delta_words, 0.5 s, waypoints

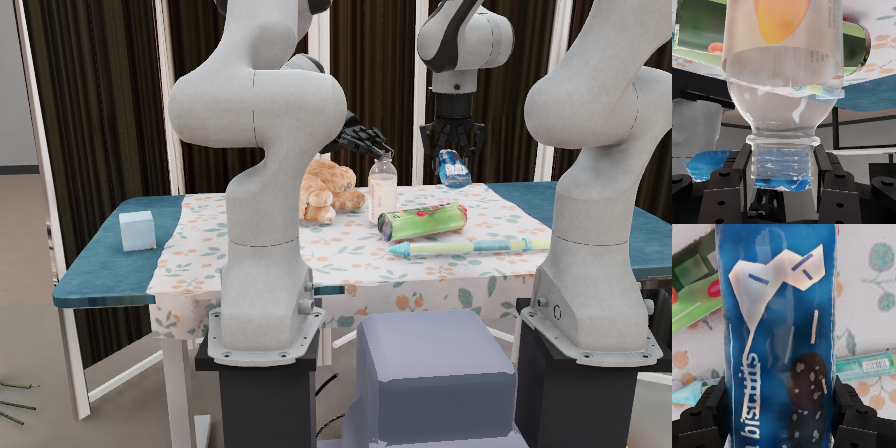R 239 281 1274, 1 100 1, 100 -1 -6, 48. L 106 283 1440, 70 42 -57, 63 -1 77, 30. Camera 458, 0 30 95, 100 1 0

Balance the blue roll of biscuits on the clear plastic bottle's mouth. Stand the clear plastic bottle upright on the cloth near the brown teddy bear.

R right 0 close 12 L down 4 near 1 tipaway 0 open 40
